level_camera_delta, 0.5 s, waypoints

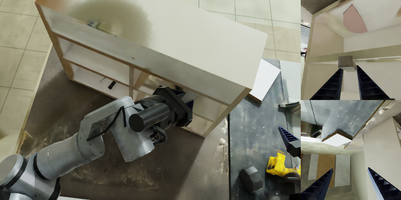R 439 626 220, -19 63 75, -97 0 -24, 78. L 158 663 313, 57 64 52, -67 -1 74, 31. Camera 829, 7 91 42, 100 -8 0

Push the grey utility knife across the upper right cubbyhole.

R499501500499501500501 L500501499500500500524
